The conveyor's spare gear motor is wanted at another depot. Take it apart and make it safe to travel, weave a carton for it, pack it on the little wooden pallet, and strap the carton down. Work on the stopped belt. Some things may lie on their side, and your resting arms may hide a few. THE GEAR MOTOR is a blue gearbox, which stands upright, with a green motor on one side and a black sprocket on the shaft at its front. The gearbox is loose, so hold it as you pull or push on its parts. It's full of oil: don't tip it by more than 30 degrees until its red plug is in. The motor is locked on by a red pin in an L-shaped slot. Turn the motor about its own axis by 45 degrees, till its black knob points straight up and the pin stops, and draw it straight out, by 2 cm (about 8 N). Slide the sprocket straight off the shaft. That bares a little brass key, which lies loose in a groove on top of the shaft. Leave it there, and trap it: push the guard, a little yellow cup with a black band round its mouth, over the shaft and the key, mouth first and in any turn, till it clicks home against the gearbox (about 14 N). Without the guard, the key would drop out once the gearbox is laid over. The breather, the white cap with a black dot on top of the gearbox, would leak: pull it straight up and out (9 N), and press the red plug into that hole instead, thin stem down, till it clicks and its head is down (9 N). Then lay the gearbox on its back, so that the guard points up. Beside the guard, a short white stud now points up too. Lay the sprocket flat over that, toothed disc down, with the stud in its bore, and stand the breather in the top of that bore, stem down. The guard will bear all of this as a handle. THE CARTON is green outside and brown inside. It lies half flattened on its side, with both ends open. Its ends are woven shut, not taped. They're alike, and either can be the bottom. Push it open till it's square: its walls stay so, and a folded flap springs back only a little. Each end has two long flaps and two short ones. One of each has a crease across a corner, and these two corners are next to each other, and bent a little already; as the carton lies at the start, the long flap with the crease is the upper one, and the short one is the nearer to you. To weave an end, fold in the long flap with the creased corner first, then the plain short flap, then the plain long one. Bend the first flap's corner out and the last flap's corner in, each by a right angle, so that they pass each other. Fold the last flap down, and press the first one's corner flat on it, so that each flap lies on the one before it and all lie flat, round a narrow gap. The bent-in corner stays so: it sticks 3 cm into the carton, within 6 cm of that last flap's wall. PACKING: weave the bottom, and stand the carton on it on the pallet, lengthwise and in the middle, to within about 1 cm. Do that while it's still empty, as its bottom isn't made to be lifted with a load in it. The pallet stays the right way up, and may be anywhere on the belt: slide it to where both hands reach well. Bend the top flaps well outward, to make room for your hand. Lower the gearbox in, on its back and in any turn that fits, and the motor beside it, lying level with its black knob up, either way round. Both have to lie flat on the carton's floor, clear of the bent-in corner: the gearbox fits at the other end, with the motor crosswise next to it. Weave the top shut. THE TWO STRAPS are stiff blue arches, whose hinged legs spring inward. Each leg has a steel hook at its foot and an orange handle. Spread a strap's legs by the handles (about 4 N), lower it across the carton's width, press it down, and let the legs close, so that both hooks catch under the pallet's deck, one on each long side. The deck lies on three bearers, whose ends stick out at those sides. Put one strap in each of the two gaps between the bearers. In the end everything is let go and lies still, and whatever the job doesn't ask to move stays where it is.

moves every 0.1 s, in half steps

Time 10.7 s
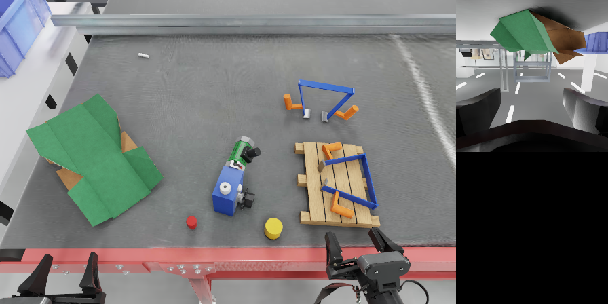C555 R569661308488523597401500488081 L424651291497506600400501497083

R508506503483510519460 L533468520499518492492
R514510507464520536460 L565436542497534484492
R517510509453530551470 L590414566497542478500
R517488513452536557490 L599400581502540474500
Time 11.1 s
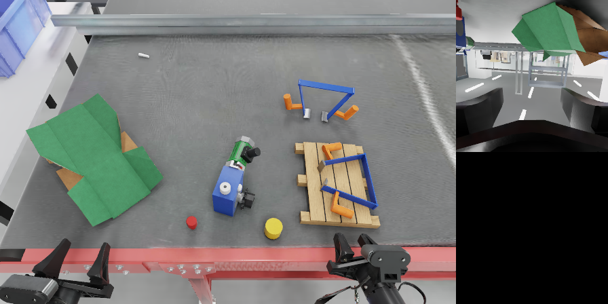C555 R571667308492542590402481501039 L434646298515511598401507515077

R515478519456538559500 L606420591498532476500
R511480521458540559500 L612438598493526478500
R508482525458542559500 L616462594495518486500
R506484526458544561500 L617478588497512492500
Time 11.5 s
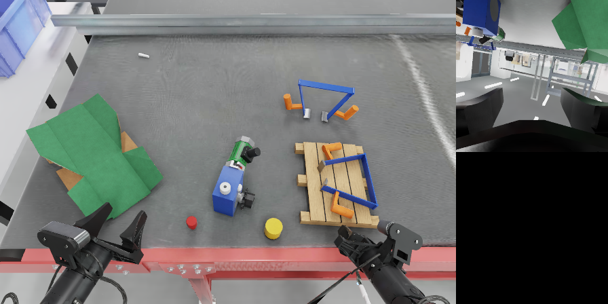C555 R573669309495564577416455531038 L453640312533516593406518530077

R506484526458546561500 L617498576498506498500
R504488524458548559500 L620510566496506502500
R502488524458548559500 L623532552495504508500
R501490522456550559500 L622546540497502512500
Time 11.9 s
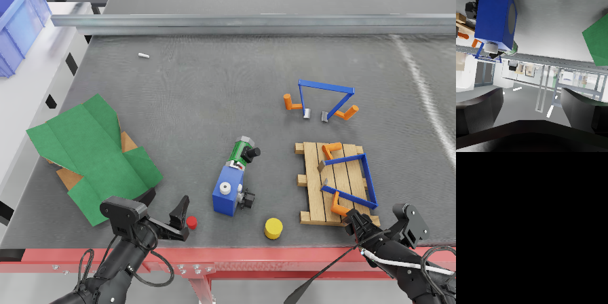C555 R574670312492578562442446561038 L470646322535523591407517532077

R502492526456552557500 L617558526499502514500
R502492528456552557500 L611560515501502516500
R504492532454554557500 L596554504503502516500
R504490532454552557500 L584546498505500514500
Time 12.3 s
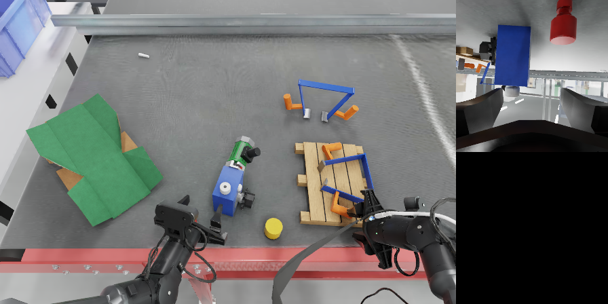C555 R576672317483589541486456589038 L489664325531533589405505531077

R502490532454552559500 L562526496505500508500
R502488530454552559500 L548512499506500504500
R500484530456550557500 L532488500506502498500
R498480528458548555500 L522472501508504495500
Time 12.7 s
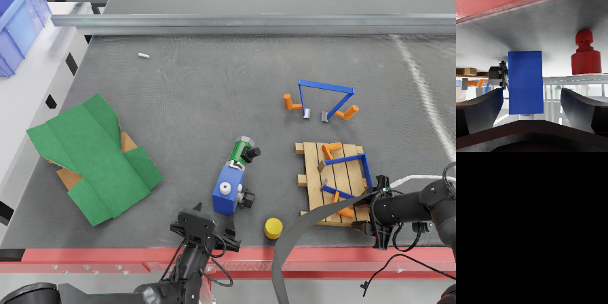C555 R580675323470591527526481595038 L494673324527536589405498530077

R491474513473530540500 L518462501509504491500
R484470501486512527500 L516460501509504491500
R478468493495500518500 L518460501507504490500
R476468492499496514500 L518460499507504490500
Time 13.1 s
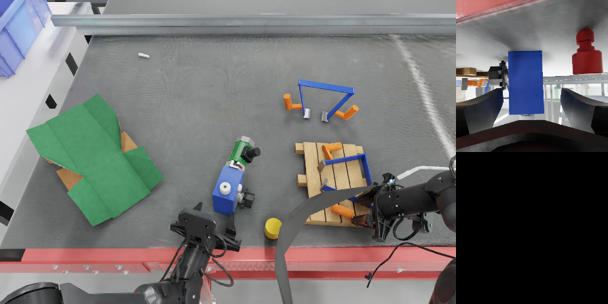C555 R581675325464590523538491592038 L494672324527536589405497530077

R476468492499496514500 L516464499507504490500
R476468492499494514500 L510472499504504494500
R479472491499494512500 L506480500504502496500
R483480487497494508500 L504488500
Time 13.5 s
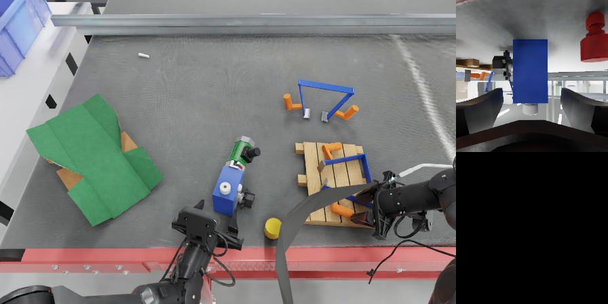C555 R579673326461589523538493592038 L496668324530533590405500531077

R487486487498494506500 L502496500
R491492491
R494496496
hold
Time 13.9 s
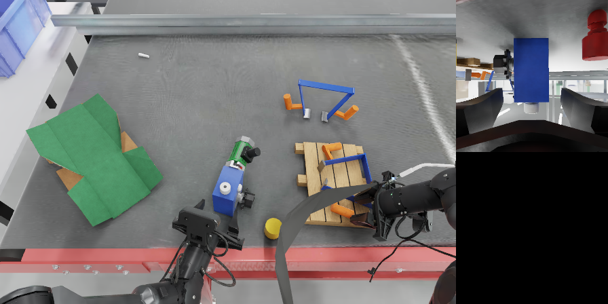C555 R578671324458588522536494593038 L496668324530532590405500532077

hold
hold
R496512504 L505504514
R492522505 L510508531
R485538509 L513514545
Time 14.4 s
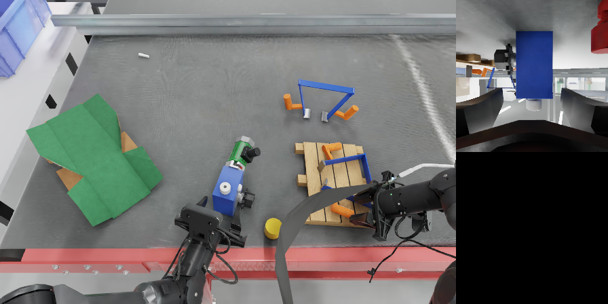C555 R578671325458588522536494593038 L498666326531530590405500532077

R483554511 L513526551
R485552509 L509530539
R489542507 L508528529494500502500
R494530506 L503524518494500500495
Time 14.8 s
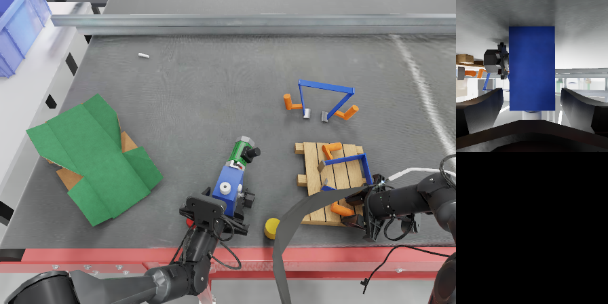C555 R575677326458588523536493593038 L499669333530530591405500532076

R496524504 L501520510494500500495
R498520500498502498492 L500518506494500500487
R498518498498502498492 L498516504496500502489
R498514498 L498516504496500502494
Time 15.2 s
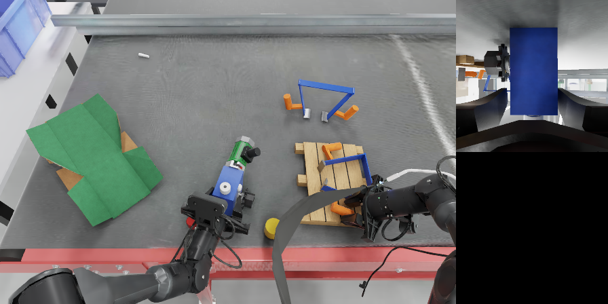C555 R575679326459588523536493593030 L500669334531530590405500532065

R498512500 L496514502
R498512500 L496514504
R500512500 L498512502
R500510498498500500470 L498508502496500500460
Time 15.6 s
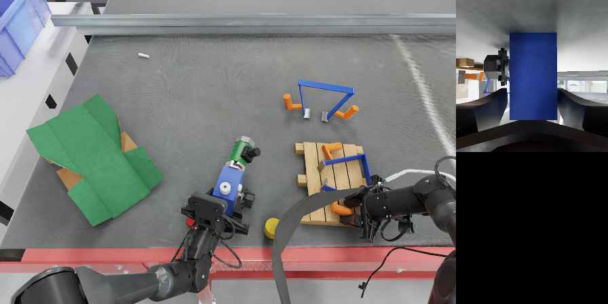C555 R575679326459588523536493593026 L500671334531532590405500532059

R500508498498500500470 L498504500498500500460
R500506500498500500479 L500500500500500500460
R500506500498500500479 L500500498500500500460
R500504500498500500479 L500500500500500500460
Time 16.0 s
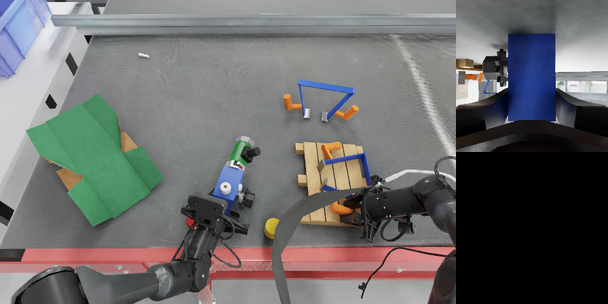C555 R575679326459588523536493593022 L500671334531532590405500532054

R500504500
R500504500
R500504500
R500504500
R500504500
R500504500
R500504500
R500504500
R500478502500500500490 L500496500500502500490
R502452506502500500490 L500490500502504498490
R507426511509494491490 L496486500504512498490
R513404513517486481490 L492482499506518498490
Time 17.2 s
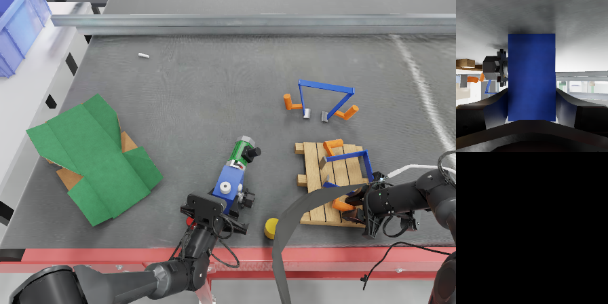C555 R575676327459589522537494593022 L500671334532532589406500534054

R526390526533474462490 L488482501506524498490
R536384536543464449490 L484482499506530498490
R545392553550460439490 L480482501506534498490
R550400563554458435490 L478482501506536496490
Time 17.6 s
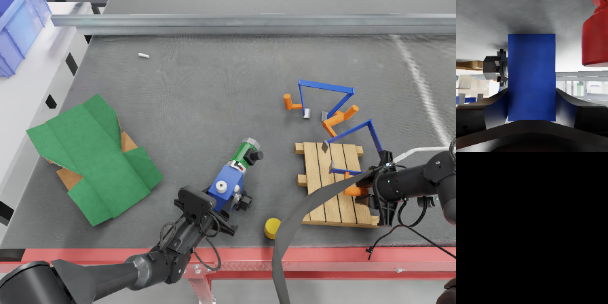C555 R580661332476591533513469594022 L497671335549532582414500551054

R555408576557458432490 L478482503506538496490
R560410588561458430490 L476482504506538496490
R564412598563462418490 L474484504504538496490
R563412606566466408490 L474484504504536496490
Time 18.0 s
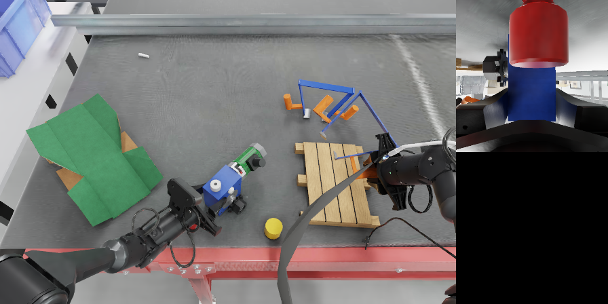C555 R587655344495586550477450584022 L493671336566532568428500569054

R559416614568468406490 L476482506504536496490
R556418618568468408490 L477482511504536496490
R550428624559466420490 L481482515504534494490
R546436627549464429490 L483480517503532492490
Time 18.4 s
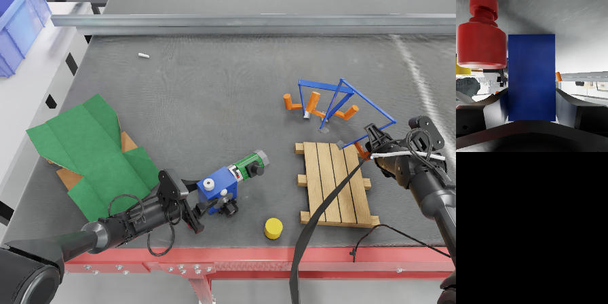C555 R595655359517571568441452565022 L489671337579533552445500583054

R544458627548456439490 L487480515503526492490
R544466623550458441490 L487480515505520492490
R538450597547462457490 L491480513505510492490
R536450591554454467490 L495480512503506492490
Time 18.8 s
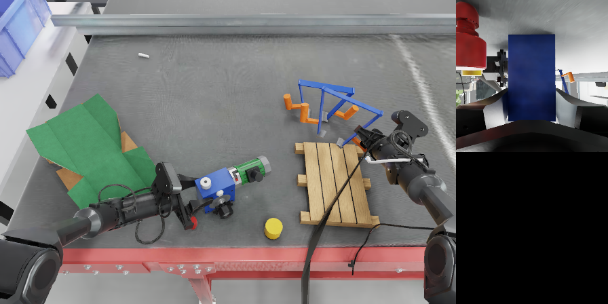C555 R601664373519561577420464547022 L487671337585533541457499590054

R530452596562438474490 L495482512503502492490
R514460593558438478490 L497488512501498492490
R497460578547448479490 L497494510498496494490
R494444556539470483490 L497496508498494494490
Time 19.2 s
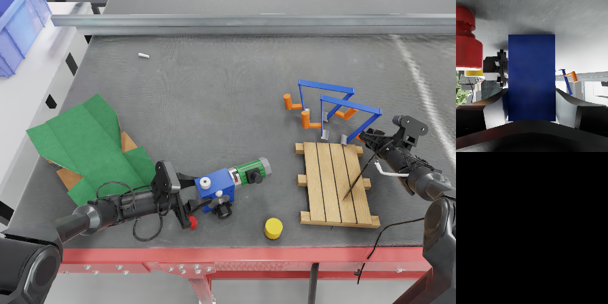C555 R607671384503546589409465522022 L487671338586534538460499592054

R497446542531480482490 L497500508498494496490
R498446526525486488490 L497500508498494496490
R499444518521490489490 L497500508498492494490
R499428514522492493490 L497500508498492494490
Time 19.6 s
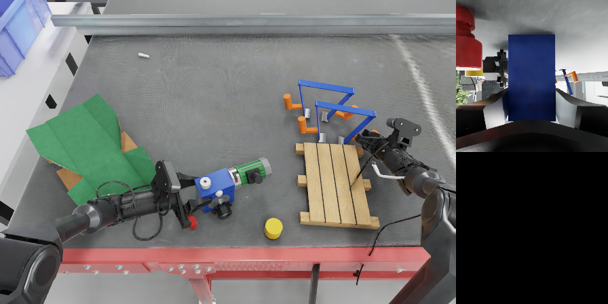C555 R607675387501546589407468517022 L487671338586534538460498592054

R497412516526492494490 L497500508498492494490
R497410516526492494490 L495500508496492494490
R497410516526492494490 L495500508496492494490
R495414514526494496490 L495500508498492496490
